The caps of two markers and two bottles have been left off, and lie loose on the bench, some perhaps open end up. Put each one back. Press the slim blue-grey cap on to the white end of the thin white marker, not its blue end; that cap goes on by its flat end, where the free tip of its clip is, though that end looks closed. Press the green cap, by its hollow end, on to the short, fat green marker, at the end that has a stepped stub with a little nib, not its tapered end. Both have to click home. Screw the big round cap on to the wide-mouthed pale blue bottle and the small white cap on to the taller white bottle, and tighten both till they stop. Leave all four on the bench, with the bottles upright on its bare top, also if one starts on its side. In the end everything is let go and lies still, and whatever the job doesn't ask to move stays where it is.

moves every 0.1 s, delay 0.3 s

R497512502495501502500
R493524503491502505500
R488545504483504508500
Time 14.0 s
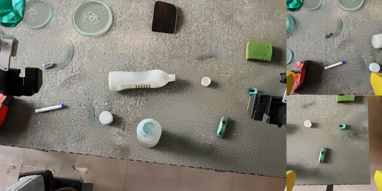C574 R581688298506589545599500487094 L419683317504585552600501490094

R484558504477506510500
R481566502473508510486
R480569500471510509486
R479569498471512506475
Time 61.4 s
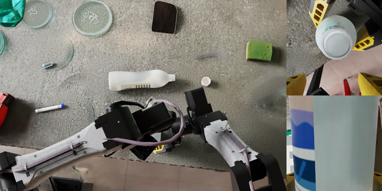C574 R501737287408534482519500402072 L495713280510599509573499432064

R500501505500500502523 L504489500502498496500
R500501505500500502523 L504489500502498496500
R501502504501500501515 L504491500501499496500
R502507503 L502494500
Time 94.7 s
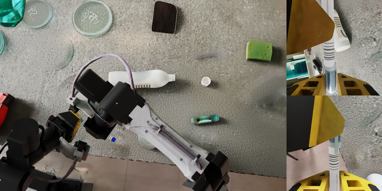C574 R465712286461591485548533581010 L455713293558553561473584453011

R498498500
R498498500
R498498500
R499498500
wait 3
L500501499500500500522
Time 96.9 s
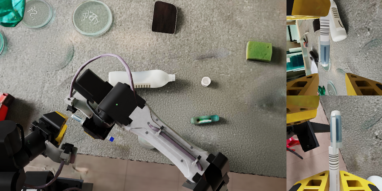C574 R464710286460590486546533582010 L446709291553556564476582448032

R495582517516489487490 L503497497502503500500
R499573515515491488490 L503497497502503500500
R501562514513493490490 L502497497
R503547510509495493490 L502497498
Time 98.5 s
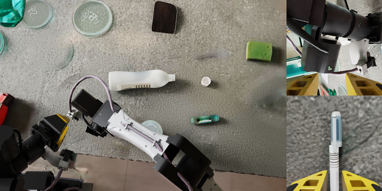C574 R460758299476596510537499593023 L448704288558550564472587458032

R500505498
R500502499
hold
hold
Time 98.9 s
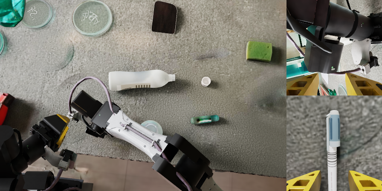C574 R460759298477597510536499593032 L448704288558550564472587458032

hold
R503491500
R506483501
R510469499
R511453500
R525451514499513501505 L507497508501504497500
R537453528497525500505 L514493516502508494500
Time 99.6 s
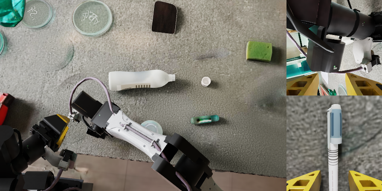C574 R462760297479598508535500594032 L448704288558550564472587458032

R552466541494536498508 L527493526501515489500
R562479546493542495505 L537496531499520485500
R567482544493542495507 L545501529496524483500
R567482542495540495505 L549507525493526482500
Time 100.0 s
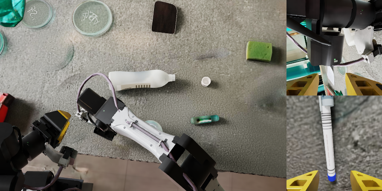C574 R473755297489599502545504589038 L450700292563544565473590466032

R567480541497536496507 L549509520492527482500
R568478542498533496505 L547509517491527483500
R568476542501529497507 L544509513491526484500
R569476544503526498505 L541506512491526485500
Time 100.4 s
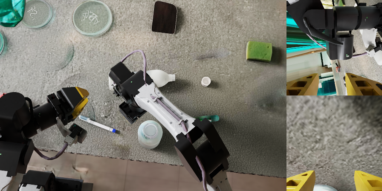C574 R496755309499600492578506563047 L464695306583527549480596480032

R572478542505523499500 L537503512492525486500
R573478541507521499500 L535497513494525487500
R574480539508518499500 L532493513496524489500
R575480538509516499500 L529494512496523491500
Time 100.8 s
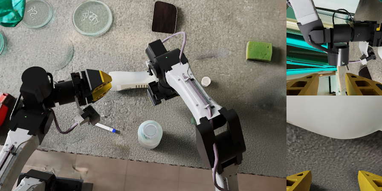C574 R517751319500599488592504539055 L477695314595514528490598484032

R562491531509511499500 L524497509497521494500
R549503525508508498500 L521501508497519496500
R528511515505504499500 L515505505497515498500
R514518503 L511508504495512500500
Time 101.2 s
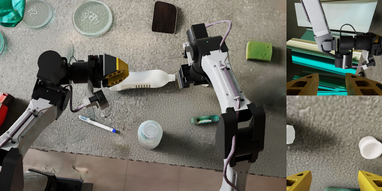C574 R543748332499600494599502515055 L490691321600498501502600494032

R507515498 L506509502493507502500
R505508498 L503507502493504502500
R505501500 L501506502495502501500
R505499501 L501506503496501501500
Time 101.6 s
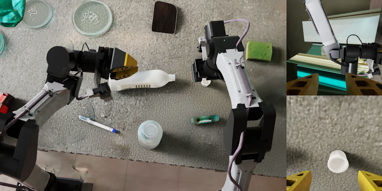C574 R552751337499600500599501510055 L495690323599494485506600498032

R505499500 L501508504495500501500
R504499500 L501506505496499501500
R504499500 L501505504
R504499501 L500503503
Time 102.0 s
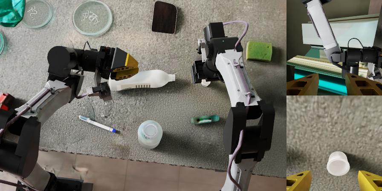C574 R552753336499600499599501511055 L495690322598494482505600496032

R503498501 L500501502
R502498500 L500501502
R500499500
R500499500
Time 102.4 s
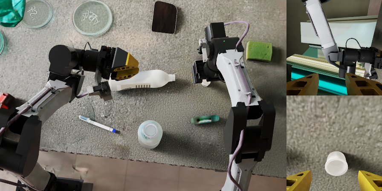C574 R552753336499600499600501510055 L495692323598495482504600492032

hold
R500507500
R501516499
R501520498
R501520497
R501516498
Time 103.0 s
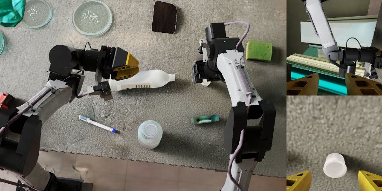C574 R553753337499600500600501510055 L495692323598495482504600492032

R501514498
R501511497498500499488
R500508498498500499488
R500506498498500499494
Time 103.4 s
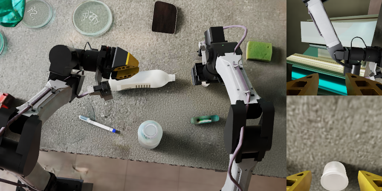C574 R553758337499600501600501510055 L495692323598495483504600492032

R500506499
R499505499
R499505499
R499503499499499500470
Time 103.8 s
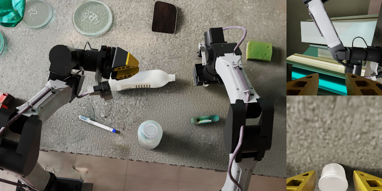C574 R553759336500600501600500510043 L495692323598495483504600492032

R499501500500499500470
R499500500500499500486
R499500500500500500487
R499500500500500500487
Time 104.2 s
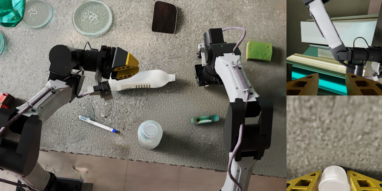C574 R553761336500600500600500510028 L495692323598495483504600492032

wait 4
R500491500 L501500497
R500482500 L502499495500501500500
R494466499504499505490 L505497489501503499507
R487451502511497510490 L507496484502504499507
R471439497521493522490 L508497480500505500508
R457430491530489532490 L507497479499505500505
R448430486534485537490 L506494478500505500508
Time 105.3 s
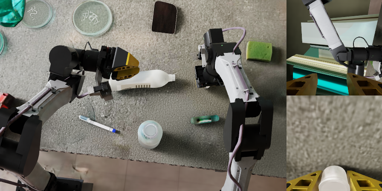C574 R553759334500600497599500510027 L496691322598494482505600494036

R446434482534482539490 L505492478501506500506
R446435478533479537490 L505490478502505499507
R447433475533476535490 L504491478502505499505
R449426472534473533490 L505492479501505500500
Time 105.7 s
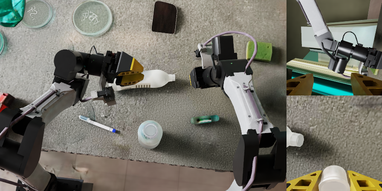C574 R542742333473592528595521524027 L499692318597494477504600493046

R451422468535471531490 L505492481501505500500
R454421460536469527490 L506492484502504500500
R458422453536467524490 L507493486502503500500
R463430447533467520490 L507491488503502499500
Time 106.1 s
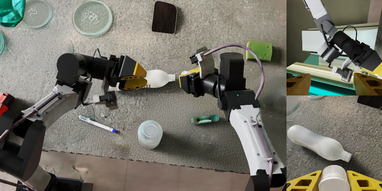C574 R528723330439561550578533554027 L501691314596494474505600494052

R466438442530467516490 L507489489505501498500
R474454445523471511490 L506489491505500498500
R480464451518476508490 L505487492505500497500
R487478464511483505490 L503486493506500497500
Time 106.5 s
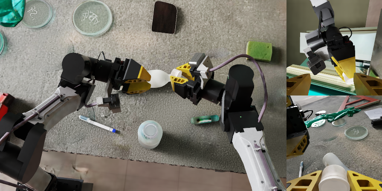C574 R519702323418527550556519581027 L503692312596495471503600491052

R492487474506489503490 L501487494504500498500
R495492482503493502490 L500488494504500498500
R496492485503495501490 L500487494505500497500
R496492487503495501490 L500487494504500498500
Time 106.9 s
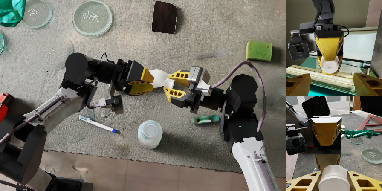C574 R513691312406509534534504594027 L505692311596495471503600492052

R496492487503496501490 L500489495503500498500
R497494489502497501490 L500493497
R498496494 L500498499
R499499498
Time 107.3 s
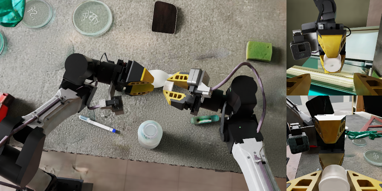C574 R512690310405508531532503595027 L505690310596494471504600494052

hold
hold
hold
L504501497
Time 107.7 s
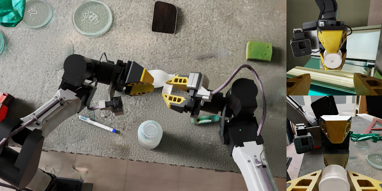C574 R512689308405507529529501596027 L505689310596494471505600496052

L507501493500501501500
L511501493
L511498494
L513497496504499499500
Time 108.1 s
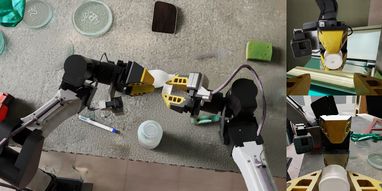C574 R512689308405507529529502596027 L506689309596494471505600495052

L515495497504499499500
L514493498505499498500
L512492499505499497500
L509494500504499498500
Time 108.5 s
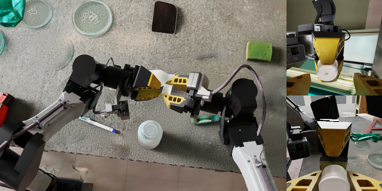C574 R512689308405507529529502596027 L510691307595495470502600492052

L507496501503499499500
L504497503503499499489
L502497503503499499489
L501497503502500499494
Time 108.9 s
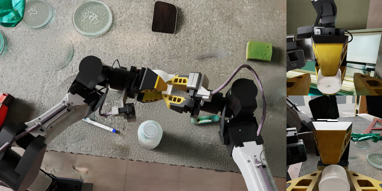C574 R512689308405507529529502596027 L514689305595495470503600494052

L501497502
L501497502
L501499501
L501501501501500500472
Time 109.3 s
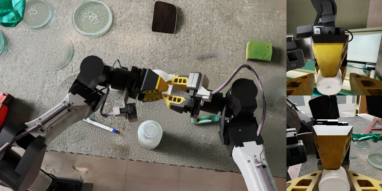C574 R512689308405507529529502596027 L514689305596495471504600494042

L500502501501500500472
L500501501501500500486
L500501501501500500487
L500501501501500500487
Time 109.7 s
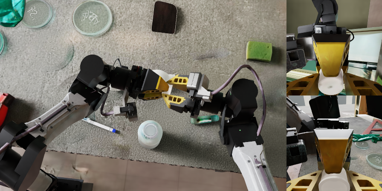C574 R512688308405506529529501596027 L514688306595495471504600495028

hold
hold
hold
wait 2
R500501500499500500523
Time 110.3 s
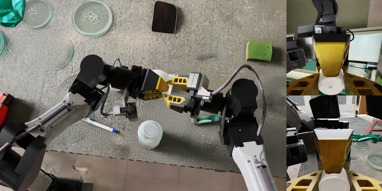C574 R512689308405506529529500596027 L514688306595495471504600496028

R500501500499500500523
R500500500500500500515
L500502499
L500502499497500501490
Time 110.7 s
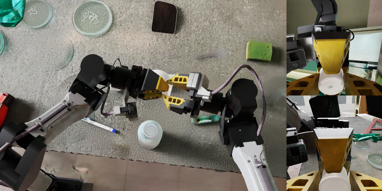C574 R512689308405507529529501596034 L514689306595495471504600496028

L500502499
R505498500 L500502499
R510498499502501500500 L500503499
R516497497 L491502503497500501490
R520497494 L482502507497499501490
R523495492503499500500 L482490510483499505490
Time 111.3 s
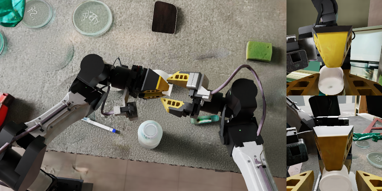C574 R512689308405507529529503596049 L514688306595495471505600498028

R523494491504498499500 L485480512469499510490
R513499498502497497508 L490466510458499512490
R503500506503496496508 L491449508457498510490
R495500516505496493508 L491444505456497509490
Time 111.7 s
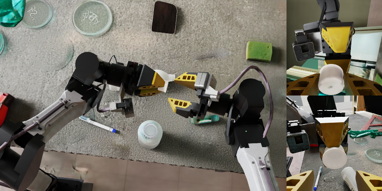C574 R517691308405509531532507595049 L511688309596495473501599487028

R491505523504497491505 L492448505453495510490
R487509525505498489508 L493454505451493510490
R485510527506498488506 L492457506452491509490
R485512527505498486508 L493459504453490508490
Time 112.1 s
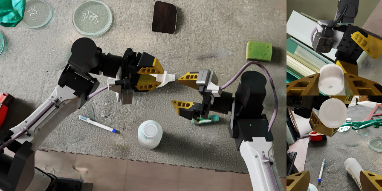C574 R519696309405516528530515594060 L510678312597498476487580441028

R485514527505497485505 L494461503453490508490
R485515526507496484507 L494465502453489508490
R486516526507495484505 L494468501454487507490
R487516525508494483508 L494473500455486507490
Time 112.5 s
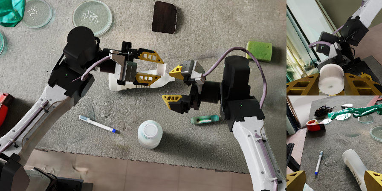C574 R513703315407530523529518594070 L510670314599501483484535408028

R488516525508493483506 L494476499455484507490
R489515524509492483508 L495480499456483506490
R491514523509491483505 L496484497457482506490
R492514522509491484508 L496489496457481507490
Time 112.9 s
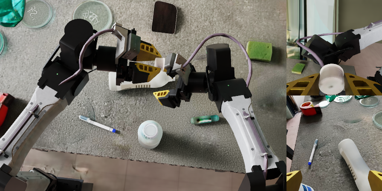C574 R509711320412545517527517595079 L509666316599508493494487401028

R493513522509490484506 L495493497458479507490
R494513521508490485500 L495497497459477508490
R495512521509490485500 L494501497460475508490
R496512520509489486500 L493505497462473509490
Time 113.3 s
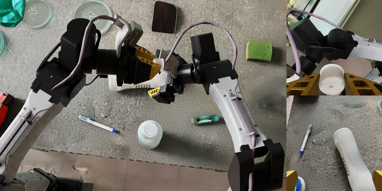C574 R505719325422562509521512597090 L508667316597522505518434427028

R497511519508489486500 L492509498463471510490
R498512519508488487500 L490513497465469512490
R498513519507488487500 L490516498467467513490
R497515518507488487500 L488522500469464515490
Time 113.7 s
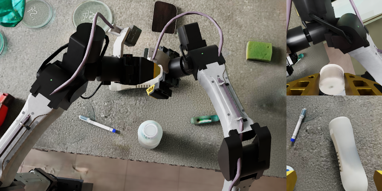C574 R504725329434575503513508599092 L507674314590541513543414472028

R496517518507488487500 L488527501470462516490
R494519515507489490500 L485530502473459518490
R493521513506491493500 L482530502476457519490
R492519509505494496500 L480525502482457519490
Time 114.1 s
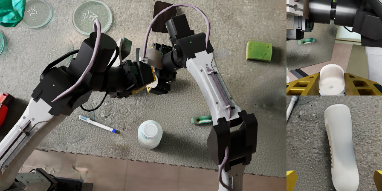C574 R503731333446584498503505600092 L503682310575563518560423522028

R491516507504496498500 L480520503487458518490
R491511506503497500500 L482513505493464515490
R493512502 L485508506498469511490
R496512502 L490502507501480506490
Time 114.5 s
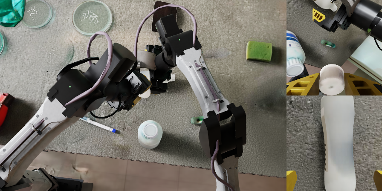C574 R501737335453588496496503600092 L499693307552583520560447561028

R498510502 L494498506502488503490
R498508501 L496496505503494502490
R498507501 L498497503502497501490
R498507501 L499497501
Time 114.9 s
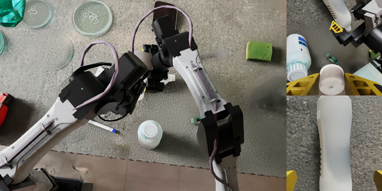C574 R499739336454589498494499600092 L494697307532591526543462582028

R499506500 L500497501
R499503500 L500498500
hold
hold
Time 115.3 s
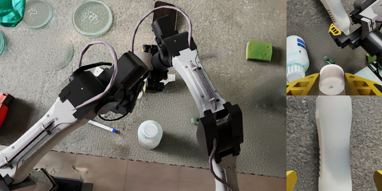C574 R499740336454589497494500600092 L493697308530591528540461583028

hold
hold
R494512500
R489525500501499501500
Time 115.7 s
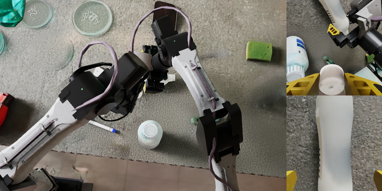C574 R499741336454589497493500600092 L493697308530591529540460583028

R490526496
R493520493497500499500
R491518495
R487522498
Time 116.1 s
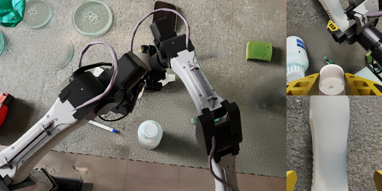C574 R497745337453588499492497600092 L493697308530591529540460583028

R488523496
R491521494496501499500
R497511496497502499480
R499503499499502499480
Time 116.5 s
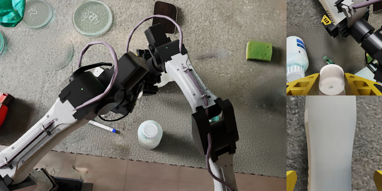C574 R494751337452588499491496600092 L493697308530591529540460583028

R500499499499502499490
hold
hold
hold
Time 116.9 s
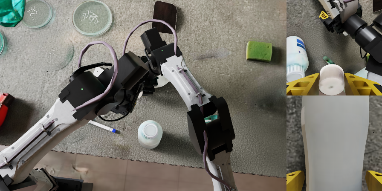C574 R492756336453588497491499600072 L493697308530591529540460583028

R500499499500501500470
R500499500500501500470
R501499500500501500486
R501499500500501500486
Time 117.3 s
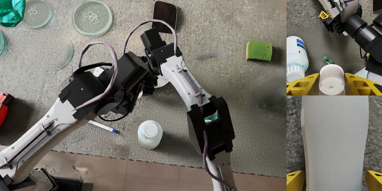C574 R492756336453588497491499600064 L493697308530591529540460583028

R501499500500500500487
hold
hold
hold
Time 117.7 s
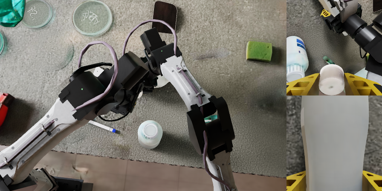C574 R492756336453588496492500600056 L493697308530591529540460583028

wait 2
R500490500 L498499502500499501490
R500481500 L495498503
R501470502495510504490 L493496504499498502490
R502460507490519509490 L492493505499497503490
R501455510483531513490 L493491506500496503490
R500450512478539517490 L492493508500495503490
R500448511474544517490 L491493509500495503490
